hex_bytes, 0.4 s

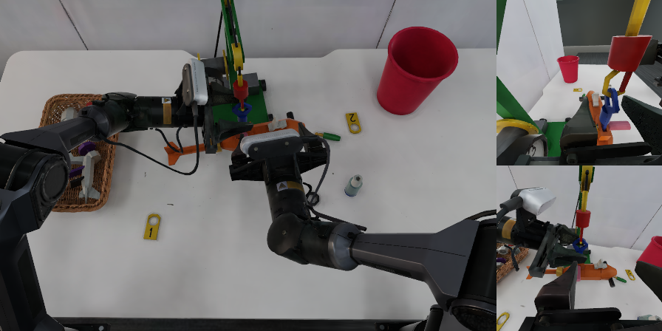R 33 616 348, -12 34 93, 98 -8 16, 98. L -21 641 416, 96 24 15, 15 2 -99, 58. Camera 853, -1 90 43, 100 2 0

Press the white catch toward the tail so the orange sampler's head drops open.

80080080080080080000D81B7EE800807802806602
